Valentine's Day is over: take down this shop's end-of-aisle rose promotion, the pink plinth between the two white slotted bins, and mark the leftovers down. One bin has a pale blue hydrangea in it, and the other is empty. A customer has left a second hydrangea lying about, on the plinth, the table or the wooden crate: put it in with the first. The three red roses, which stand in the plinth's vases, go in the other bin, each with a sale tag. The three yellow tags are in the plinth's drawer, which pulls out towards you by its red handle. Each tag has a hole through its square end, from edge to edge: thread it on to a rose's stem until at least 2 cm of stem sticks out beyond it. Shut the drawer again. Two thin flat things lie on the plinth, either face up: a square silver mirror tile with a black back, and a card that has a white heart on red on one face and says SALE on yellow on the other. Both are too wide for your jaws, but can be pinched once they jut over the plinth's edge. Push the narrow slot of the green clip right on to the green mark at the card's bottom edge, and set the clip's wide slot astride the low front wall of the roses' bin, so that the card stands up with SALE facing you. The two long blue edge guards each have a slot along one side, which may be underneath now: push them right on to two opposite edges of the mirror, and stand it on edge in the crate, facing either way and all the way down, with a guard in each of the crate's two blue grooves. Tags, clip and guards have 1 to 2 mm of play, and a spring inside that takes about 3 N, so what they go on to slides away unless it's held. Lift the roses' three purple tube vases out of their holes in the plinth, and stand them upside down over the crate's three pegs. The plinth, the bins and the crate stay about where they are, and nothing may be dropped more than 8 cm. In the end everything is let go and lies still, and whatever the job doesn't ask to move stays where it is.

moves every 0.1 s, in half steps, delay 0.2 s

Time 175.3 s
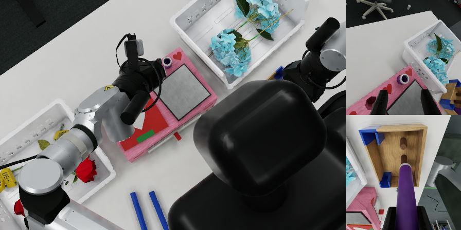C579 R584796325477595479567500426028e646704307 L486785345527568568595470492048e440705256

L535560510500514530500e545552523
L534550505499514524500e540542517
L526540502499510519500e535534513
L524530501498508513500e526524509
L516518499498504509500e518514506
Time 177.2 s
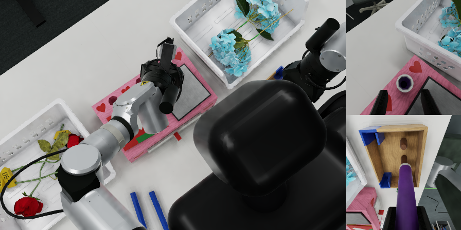C579 R584797324477595479568500426028e646705307 L494803349515574565597500478048e455720263

R497524500 L503524512
R497524500 L503522512500502500500
R497524500 L503522512
R499526502 L502522514
R499526502 L501514508
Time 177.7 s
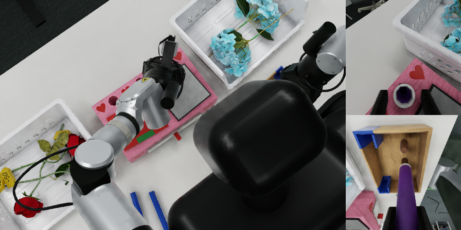C579 R584803325477595479568500426028e645709306 L496808353516574565597500477048e460722265

R499524502 L500504503
R499524502
R499526502
R499516502502502501521 L498500499500500500460
R497504500502502501521 L498500499500500500460
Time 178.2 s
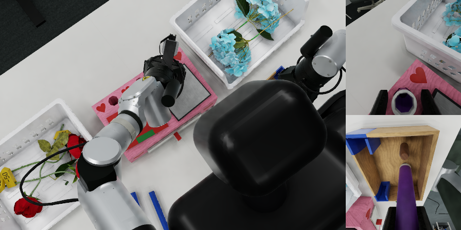C579 R584810325477595479568500426028e643713306 L496810354516574565597500477048e462723267

R498500499500500500517 L497500500500500500467
R500498500 L500502500500500500473
L500502500500500500473
L500500500500500500473
hold
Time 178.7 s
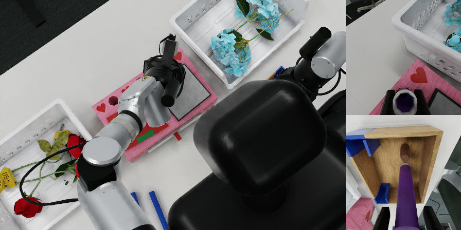C579 R584810325477595480567501426047e644713306 L496810354516574565597500477028e461722267

R500460500 L498456499
R500420500 L498410499
R496420502505496506500 L498400506
R493436502508492513500 L498414509
R488456503511490523500 L498438506
R484468505513488529500 L498452506
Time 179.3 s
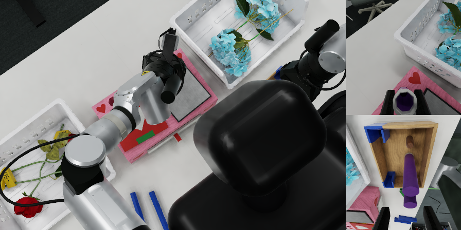C579 R581795326471594482569508428047e647705304 L496794353516575565597500477028e455714267

R481472506512490531500 L498460503
R480472507513490529500 L498460503
R480474510513490529500 L498460503
R477472511512490531500 L499460504
R476472512512490531500 L506462499498494489490
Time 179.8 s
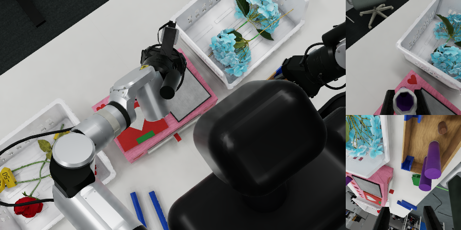C579 R575787328448584488572536441047e650704296 L496784353516575565597500477028e451706267

R477472511513490529500 L509462494495490476490
R476472512513490529500 L512462491494488471490
R476472512512490531500 L513460492494486468490
R475472514512490531500 L517462490493486465490
R475470514512490531500 L515462489493486465490
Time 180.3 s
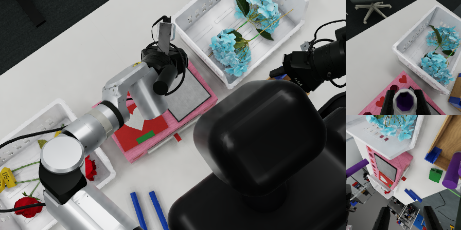C579 R569779330427568490564562455047e648711288 L499776351525574563597479486028e447702265

R473470513514490532500 L514464488492486467490
R473470513514490532500 L514464488492486467490
R473470513512488531500 L515464489492486467490
R472470514515488531500 L515464489492486467490
R472470514515488531500 L515464489493486465490
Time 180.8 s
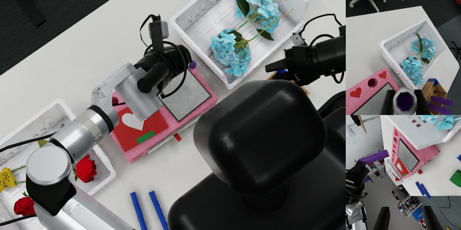C579 R563771332412546487548583470047e644721286 L503767347539569561587450501028e442701260

R473468513512488531500 L514464488493486465490
R473468513512488531500 L514464488492486467490
R473470513514488532500 L514464488492486467490
R473470510514488532500 L515464486492486467490
R473470510512488531500 L515466486492486467490
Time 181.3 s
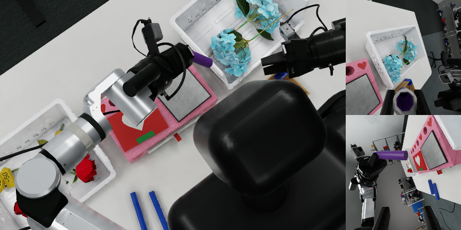C579 R557763335405522480525596487047e637730290 L508759344551559562566427516028e438702255

R473470510512488531500 L515464489495486466490
R472470512514486532500 L514464488493486465490
R472470512514486532500 L515464486492486467490
R472468512514488532500 L515464486492486467490
R473468510512488531500 L515466486494488468490
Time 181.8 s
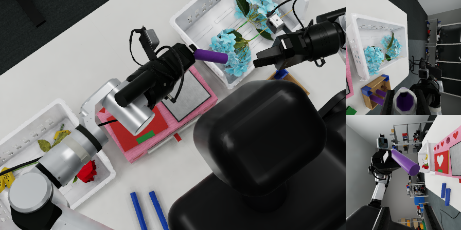C579 R551756337405498470498600500047e628738298 L512750341560547565538412529028e436707249

R473468510512486531500 L514466488492486467490
R482480507509492519500 L508478493497492480490
R489492505502498507500e497496515 L502492497
R497500500e505492506
hold
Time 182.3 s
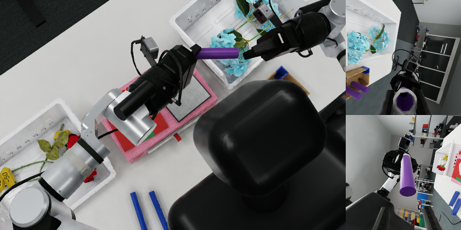C579 R546750339409482462478597508047e620742305 L515745338563538568517408536028e436713244

hold
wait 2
R491500498
R481498499
R474496495
R472496497501498498500
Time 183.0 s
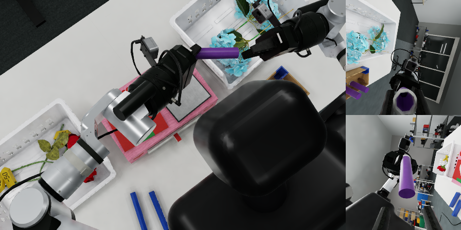C579 R545750339409483462478597507047e620741306 L515744338563538568517408535028e436713244

R474496495e504494508
R474494495e504494508
R476494495
R475494497
R472496497501500498500
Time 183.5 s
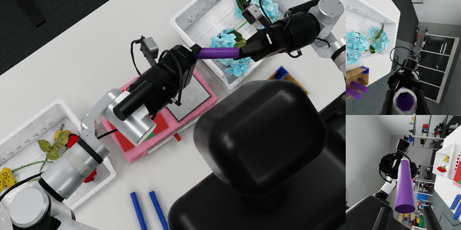C579 R539749338409484462479598508047e619741307 L515744338563537568517408535028e436713244

R472496497
R485496497500498500460
R494496498500498500460
R498498499500500500467
R498500499500500500473
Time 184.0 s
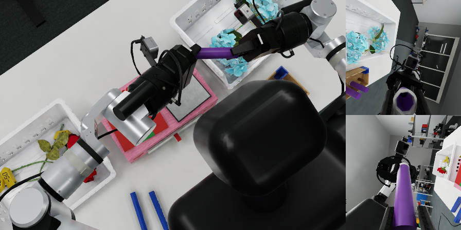C579 R534748337409484461480598508028e618742307 L514744338563538568517408535028e436713244

R498502499500500500473
R498502499500500500473
L502500501500500500521
L502500501500500500521
L502500501500500500517
hold
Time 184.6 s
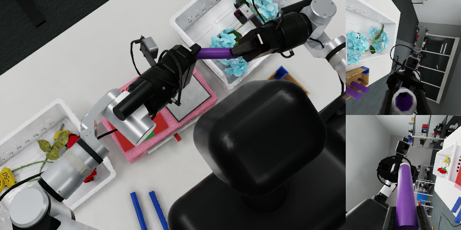C579 R534749337409484462480598508028e618742307 L515744338563537568516408535045e435712244

hold
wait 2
R500458500 L485480489
R499418502 L472456477
R503428500497504488490 L473456483
R504456501492510477490 L480476490
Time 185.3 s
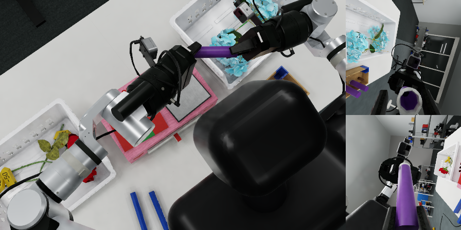C579 R533741337409484462480598507028e621740306 L513739336563537568516408535048e434710242

R506470502490512473490 L484488491
R504472501488512472490 L485488489
R503472500488512472490 L487488491
R504474498491512471490 L487486491
R504476498490510470490 L489484492
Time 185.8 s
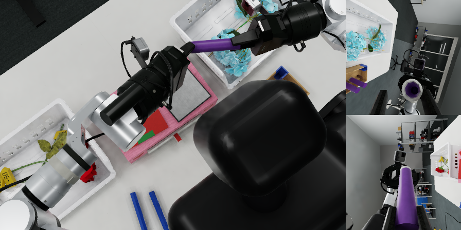C579 R533731338404502472504600496028e633729306 L509734334563537568516408535049e431704239

R505476496490510470490 L489482492
R504476498490510470490 L489482492
R502478497490510470490 L489482492
R502488497496504482490 L494488495
R502500494500500493490 L497496498
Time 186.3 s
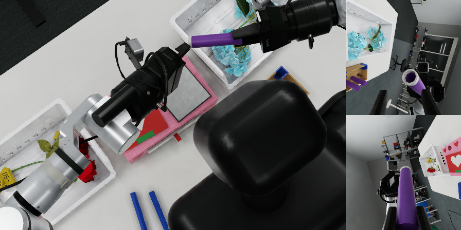C579 R533724338405524482528595483028e642715308 L507730332563538568516408536049e429700237

hold
Re497508498
Re497510498
hold
hold
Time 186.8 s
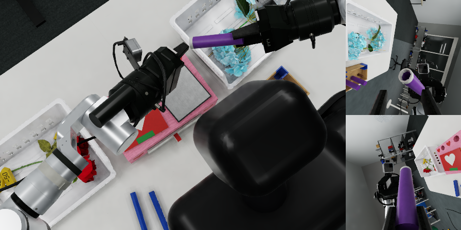C579 R534724338406527482530594483028e643711309 L506730332563538568517408535049e429699236

hold
hold
R503508502498500496490e500500500
R514530505492504487490e506488499
R527562510486510472490e511472498
R545594510478514459490e514458498
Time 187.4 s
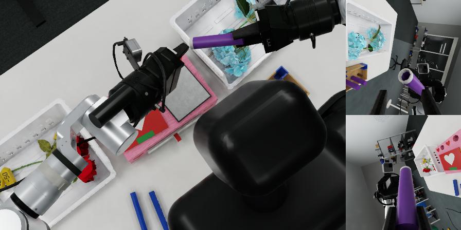C579 R535726338406530482534592481028e644709309 L506730332563538568517408535049e429699236

R561614508474518451490e516446499
R581628505470522443490e513438502
R600632496469524438490e511434505
R614628490470526436490e506432509
R625620482473524435490e501432513
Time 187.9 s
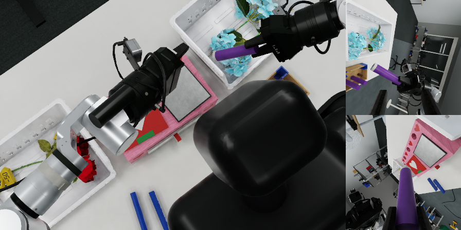C579 R552755340426566486563561453028e646697310 L506730332563538568517408535049e429699236

R631606477476522438490e494438518
R628588475480522443490e491444518
R619570473482520450490e489454519
R602552473488514459490e488464516
R577536480491510468490e491474513
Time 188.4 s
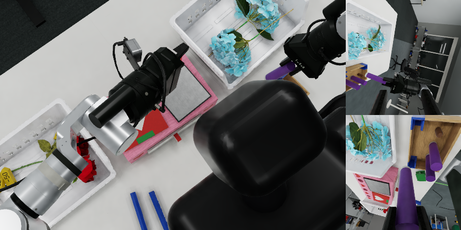C579 R582779335464592482570513430028e645684313 L506730332563538568517408535049e429699236

R548522485493506482490e493486510
R522510494498502493490e496494505
R507504498
hold
hold
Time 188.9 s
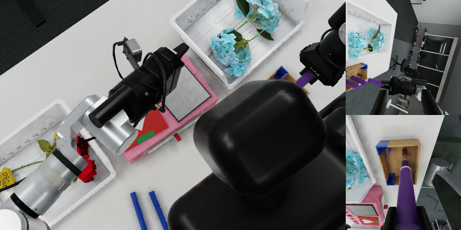C579 R593784333477595479567500426028e644679315 L506730332563538568517408535049e429699236

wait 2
L496514505498500503500e502504504
L482556514493500517500e507512515
L461610526487500535500e515522531
L444656529479502552500e522530544
L430686518472504562500e531536552
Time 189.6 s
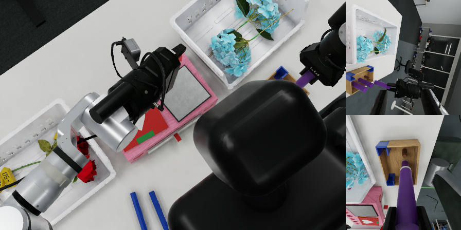C579 R593784333477595479567500426028e644679315 L502741334557549566529413540049e431702240

L417696501466510567500e537540557
L405692480461514570500e545540558
L400670467459516569500e547536557
L405638457460520565500e548532550
L415600457464518556500e544526542
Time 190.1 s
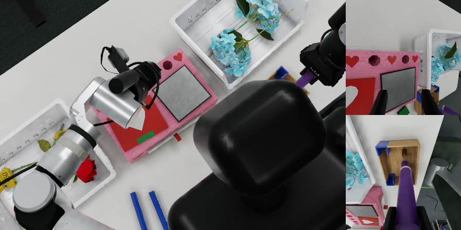C579 R593784333477595479567500426028e644679315 L478790332517590539575462554049e439710251

L434566464472512542500e536520532
L459534478482508524500e523512519
L485510494493504510500e510504510
hold
hold
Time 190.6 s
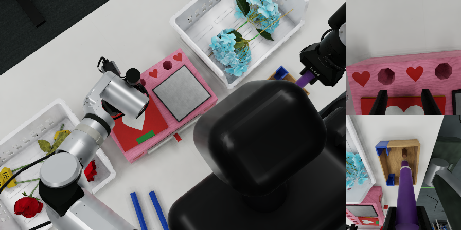C579 R593784333477595479567500426028e644679316 L463806324490598518587500549049e446715259

hold
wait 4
R502508501502500497490 L500502500500500500526
R502516501505500496490 L500504500500500500526
R498518499505498496490 L501504498500500500514
R497518500505498496490 L503504500
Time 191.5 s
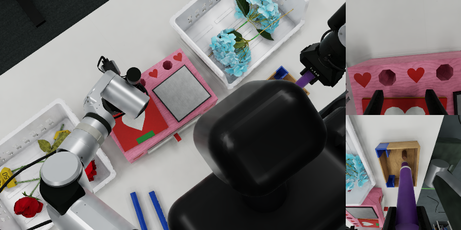C579 R594786333478596481567500426028e643679317 L463806324489598518587500549072e447715259

R496516502505498496490 L504504498
R497516500505498496490 L503506500
R497518500505498496490 L501506498
R497510500 L501504498
R496508502 L501504498
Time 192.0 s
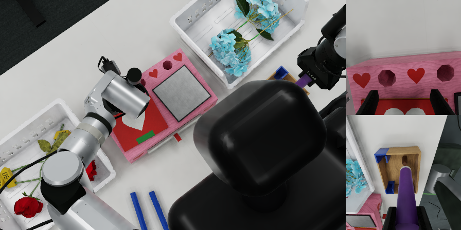C579 R594791333482597486567501425028e640678321 L463807324489598518587500549074e447715259

R496514502 L501504498
R496518505 L501504498
R494518508 L501504498
R491516508 L501504498
R492516507 L501504498
